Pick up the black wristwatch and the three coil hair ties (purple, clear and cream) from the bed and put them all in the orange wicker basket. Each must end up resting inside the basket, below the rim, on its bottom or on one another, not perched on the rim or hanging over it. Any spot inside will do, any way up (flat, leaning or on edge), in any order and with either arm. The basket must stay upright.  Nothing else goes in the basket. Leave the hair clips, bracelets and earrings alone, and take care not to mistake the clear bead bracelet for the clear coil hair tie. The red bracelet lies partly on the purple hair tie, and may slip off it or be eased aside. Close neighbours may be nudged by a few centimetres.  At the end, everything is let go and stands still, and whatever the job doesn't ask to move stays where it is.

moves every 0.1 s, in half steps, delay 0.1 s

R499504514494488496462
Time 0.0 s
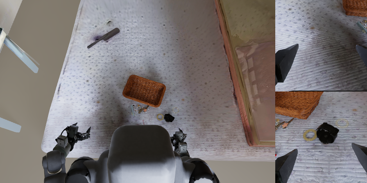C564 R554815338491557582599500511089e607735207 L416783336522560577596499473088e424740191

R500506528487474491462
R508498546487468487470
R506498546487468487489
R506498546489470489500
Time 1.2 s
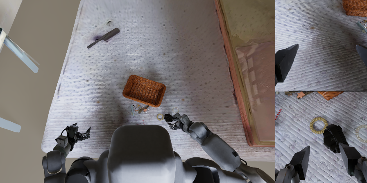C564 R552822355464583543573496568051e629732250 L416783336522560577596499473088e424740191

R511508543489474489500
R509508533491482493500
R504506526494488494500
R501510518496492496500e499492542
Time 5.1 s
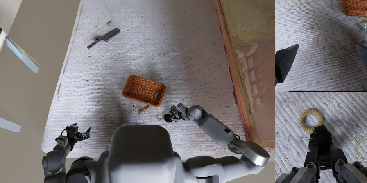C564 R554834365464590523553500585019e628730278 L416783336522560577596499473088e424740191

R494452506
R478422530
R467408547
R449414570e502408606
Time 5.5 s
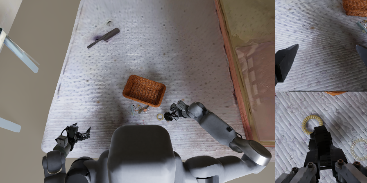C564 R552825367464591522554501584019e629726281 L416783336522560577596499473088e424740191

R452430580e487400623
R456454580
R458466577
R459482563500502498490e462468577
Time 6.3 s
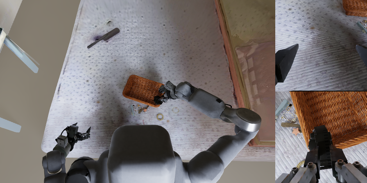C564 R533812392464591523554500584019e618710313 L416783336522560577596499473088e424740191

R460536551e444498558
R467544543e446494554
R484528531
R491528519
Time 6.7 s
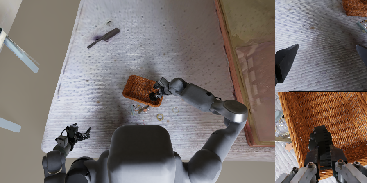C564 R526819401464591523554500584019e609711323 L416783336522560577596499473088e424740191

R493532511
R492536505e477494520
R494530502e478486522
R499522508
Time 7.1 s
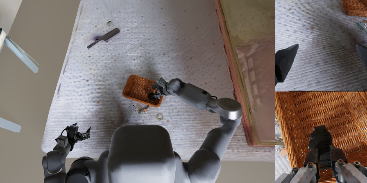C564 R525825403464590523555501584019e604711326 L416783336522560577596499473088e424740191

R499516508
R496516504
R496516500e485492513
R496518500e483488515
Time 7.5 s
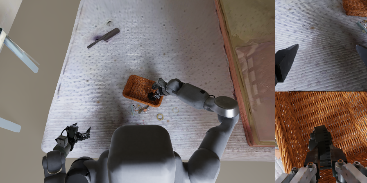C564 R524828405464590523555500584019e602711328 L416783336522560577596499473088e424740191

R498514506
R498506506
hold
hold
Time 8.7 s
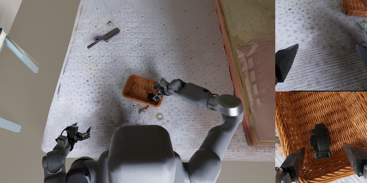C564 R529823403465590525557500582066e605705327 L416783336522560577596499473088e424740191

R548490470498518500500
R556494468500530500500
R561500459500534500500
R561506455498536502500e543490455
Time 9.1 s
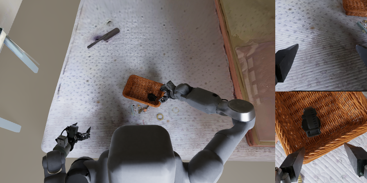C564 R541822398470591530570499572067e614702319 L416783336522560577596499473088e424740191

R557510457498536502500e535488461
R561514459498534500500
R559518459498534500500
R559524459500534500500
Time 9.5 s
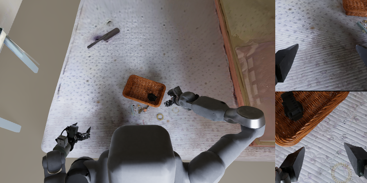C564 R553824391479591537586500551067e622702311 L416783336522560577596499473088e424740191

R551526464500532502500
R543530465498530502500
R532522475498522500500
R519522483500512500500
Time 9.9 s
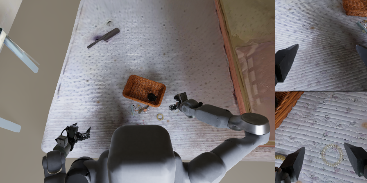C564 R564829385487591540595500530067e626704305 L416783336522560577596499473088e424740191

R513522491500506500500
R513526489498506500500
R513522493
R507518491
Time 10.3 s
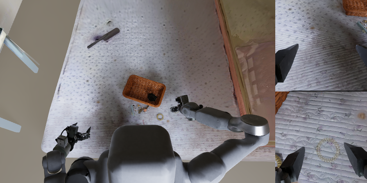C564 R567833383489591541597500525067e626706304 L416783336522560577596499473088e424740191

R508516493500502500500
R506516496
R508516493500504500500
R506514494
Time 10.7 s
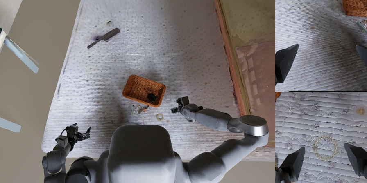C564 R568836382490590542597500523067e626707304 L416783336522560577596499473088e424740191

R504510494
R502504498
hold
hold
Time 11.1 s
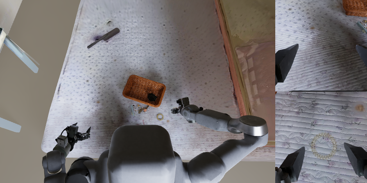C564 R569837381490590542598500522067e625708304 L416783336522560577596499473088e424740191

R498512500
R498520502
R498524500
R500514500
R500512498
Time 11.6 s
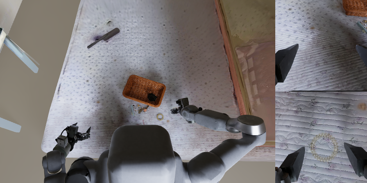C564 R569840382490590542598500522067e624709305 L416783336522560577596499473088e424740191

R500514500
R498518498
R500518498
R500514498
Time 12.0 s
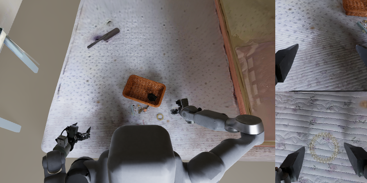C564 R569843382490590542598500522067e624710306 L416783336522560577596499473088e424740191

R500508498
hold
hold
hold
R500500500500500500460
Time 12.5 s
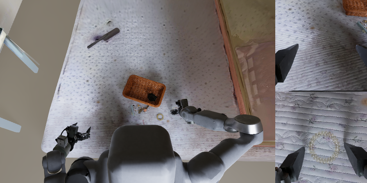C564 R568844382490590542598500522067e623711306 L416783336522560577596499473088e424740191

R500500500500500500460
R500500500500500500460
R500500500500500500460
R500500500500500500460
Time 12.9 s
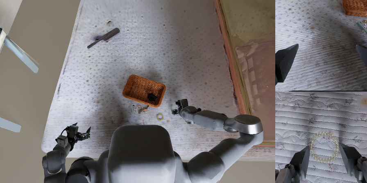C564 R568844382490590542597500522051e623711306 L416783336522560577596499473088e424740191

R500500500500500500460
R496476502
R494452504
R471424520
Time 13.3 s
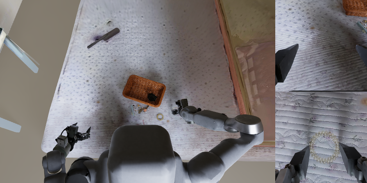C564 R568842381491591541597500522051e623710306 L416783336522560577596499473088e424740191

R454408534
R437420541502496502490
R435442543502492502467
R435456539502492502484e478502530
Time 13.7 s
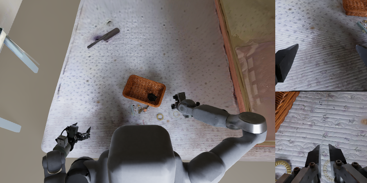C564 R560828387490591541597500523011e624706307 L416783336522560577596499473088e424740191

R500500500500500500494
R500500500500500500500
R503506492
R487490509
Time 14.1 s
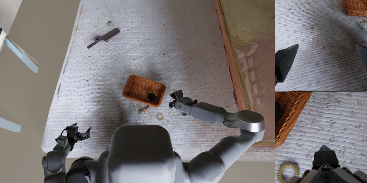C564 R557826388490591540597500525000e622706309 L416783336522560577596499473088e424740191

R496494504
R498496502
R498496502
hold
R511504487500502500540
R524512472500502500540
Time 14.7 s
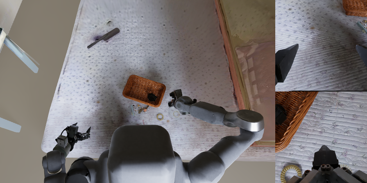C564 R556825389489591541597500525003e622706309 L416783336522560577596499473088e424740191

R541524455500502500540
R542532449500504500540
R536530453498504500528
R525528462498502500518
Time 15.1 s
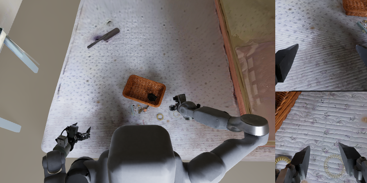C564 R563829382490590542597500523056e626706304 L416783336522560577596499473088e424740191

R522524472500502500506
R518524473
R514520477
R511516481
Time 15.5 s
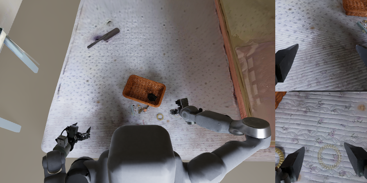C564 R566833378491590542597500522067e627707301 L416783336522560577596499473088e424740191

R511514485
R511514485
R513514485
R513514487
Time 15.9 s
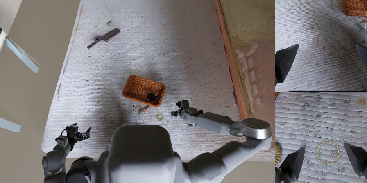C564 R567835376490590542597500523067e628707300 L416783336522560577596499473088e424740191

R511510489
R508506493
R506504496
R504504496
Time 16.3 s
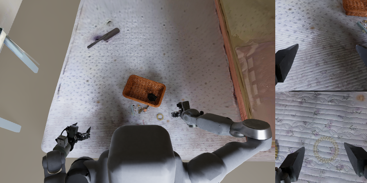C564 R568836375490590542597500522067e628707299 L416783336522560577596499473088e424740191

R506504496
R504502498
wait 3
R504512498498502500500
R504520498
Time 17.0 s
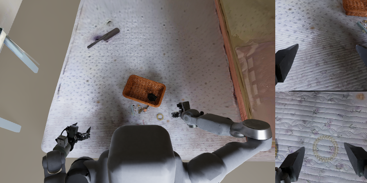C564 R569837374491590542598500522067e628707299 L416783336522560577596499473088e424740191

R502524496
R500516496
R500514498
R496514500
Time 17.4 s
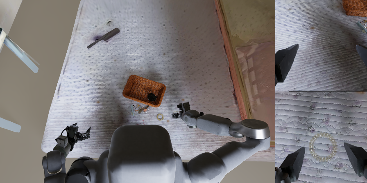C564 R570840374491591541598500521067e627709300 L416783336522560577596499473088e424740191

R496516498
R498516498
R498516498
R498510498
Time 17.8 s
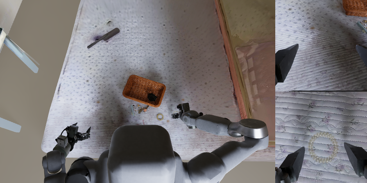C564 R570843374491591541598500521067e627710301 L416783336522560577596499473088e424740191

R498506498
hold
hold
R496500500
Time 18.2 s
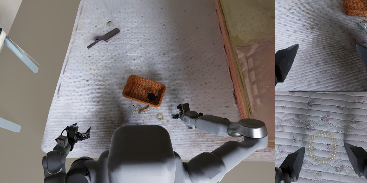C564 R570844374491591541598500521067e626710301 L416783336522560577596499473088e424740191

R496500500
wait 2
R498500498500502500460
R498500498500502500460
R496500498500500500460
R496500498500500500460
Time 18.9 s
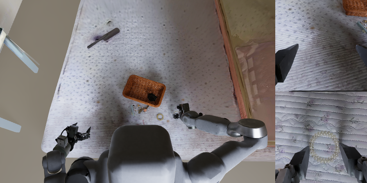C564 R570844374492591541598500521051e626711301 L416783336522560577596499473088e424740191

R496500498500500500460
R496500498500500502460
R492474501
R490450503
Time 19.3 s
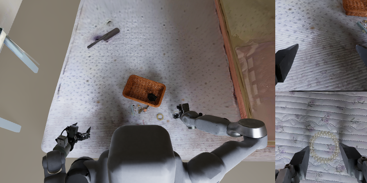C564 R570843373491591541598500521051e626710301 L416783336522560577596499473088e424740191

R470420526
R449406544
R434420553502494502490
R434444551502492502490
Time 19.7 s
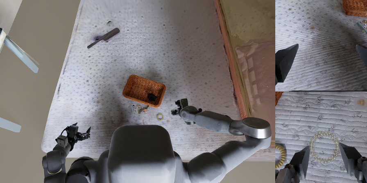C564 R564830377491591540598500521051e627706302 L416783336522560577596499473088e424740191

R439458547502492500490e478508532
R462472533e485506519
R458480533502496502490
R453484538500494500490
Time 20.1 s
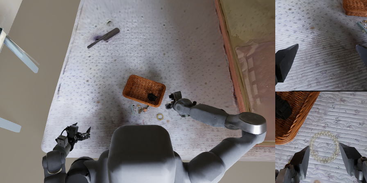C564 R554824385489591540597500525051e623707308 L416783336522560577596499473088e424740191

R440476551502494500490
R459480537
R459488535502496500490
R451492540500494500490
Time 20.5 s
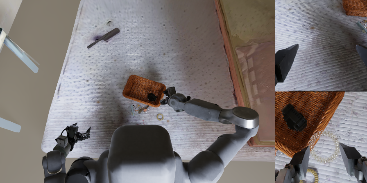C564 R544821391488591540596500528051e617707315 L416783336522560577596499473088e424740191

R436488551500492502490
R457488537e465488539
R461494537502496500490e461488539
R453498542502494498490
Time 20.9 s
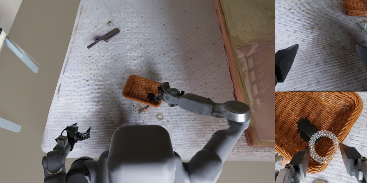C564 R535820399486591539595501532051e610708322 L416783336522560577596499473088e424740191

R439500547500494500490
R458498533
R461500535502496500490
R451504540502494500490e445492538
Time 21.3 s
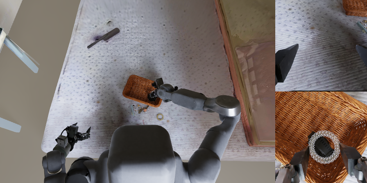C564 R525820406485591539593501536051e601708329 L416783336522560577596499473088e424740191

R437506547500492500490e431492543
R463504535
R465508535502496498490
R455516538500496500490
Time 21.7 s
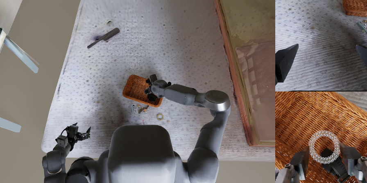C564 R516821413483591538592501540051e591708336 L416783336522560577596499473088e424740191

R441520543500494500490e424502532
R462514531e444492524
R468518533502496498490
R461526539
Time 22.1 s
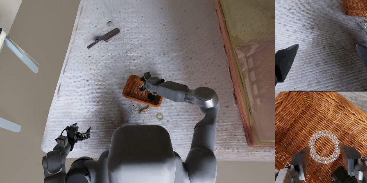C564 R506825419481591537590501543051e579709340 L416783336522560577596499473088e424740191

R453534538500498498490
R466526525
R481528517
R487532513
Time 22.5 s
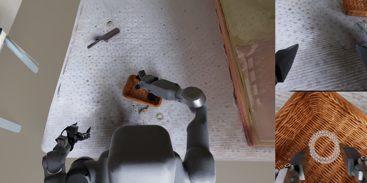C564 R498830425481591537590500544051e567713342 L416783336522560577596499473088e424740191

R489534509
R490528507
R495522508
R494518506
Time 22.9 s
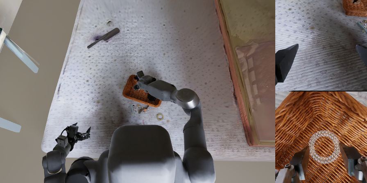C564 R496836427481591537590500544051e561717342 L416783336522560577596499473088e424740191

R494516504
R494514504
R494514504
R494514504
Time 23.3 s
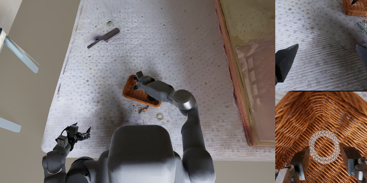C564 R495838428481591537590500544051e558719341 L416783336522560577596499473088e424740191

R498510502
R500504500
hold
hold
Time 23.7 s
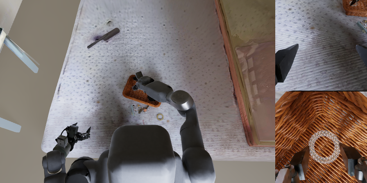C564 R494840429482591537590500544051e556721341 L416783336522560577596499473088e424740191

hold
R500498500500498500517
R500496500500498500517
R506474494500500500515
R513452487500500500506
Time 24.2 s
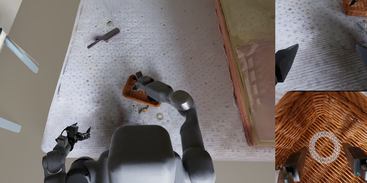C564 R494839428482591537590500545064e558719341 L416783336522560577596499473088e424740191

R531434459
R545428434
R546446426500500502500
R537462433
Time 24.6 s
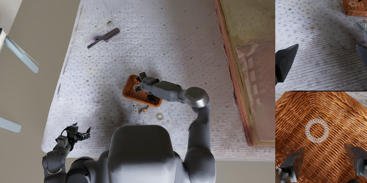C564 R502828420483591538590499544067e573711341 L416783336522560577596499473088e424740191

R535474435498502502500
R525482458
R527484460e539472489
R534484449500502502500e547470484
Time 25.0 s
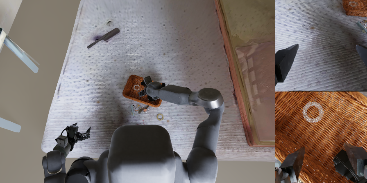C564 R508824409482591538590500543067e586707338 L416783336522560577596499473088e424740191

R547486438
R531492456
R529494456500502500500
R536494449
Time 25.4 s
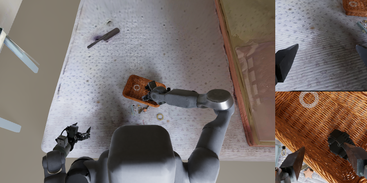C564 R515822400482591538591500542067e595702334 L416783336522560577596499473088e424740191

R545498434
R531500456500502500500
R531502456
R536506447500502500500
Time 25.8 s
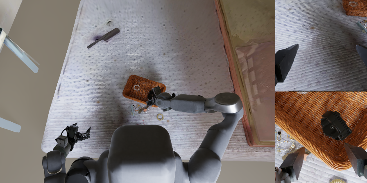C564 R522821391483591539592500540067e603701329 L416783336522560577596499473088e424740191

R547512434498504500500
R530508452e536510467
R529516454e534516467
R532522449500502502500
